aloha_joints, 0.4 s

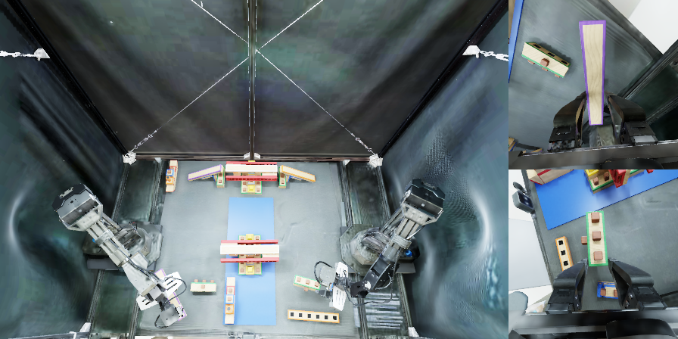R joints 59 -22 58 -47 48 110, -149 -251 102, 7 58 -81, 95 -29 -13, 31. L joints -46 -14 41 0 61 8, -173 294 104, -2 -1 -100, -58 81 0, 31. Camera -248 -11 1233, 45 0 -89, 1 -100 1
[-0.797, -0.244, 0.721, 0.001, 1.070, 0.139, 0.46, 1.036, -0.384, 1.010, -0.817, 0.838, 1.928, 0.47]

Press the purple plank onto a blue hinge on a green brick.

[-0.743, -0.354, 0.885, 0.004, 1.036, 0.525, 0.00, 1.044, -0.384, 1.004, -0.820, 0.837, 1.927, 0.00]
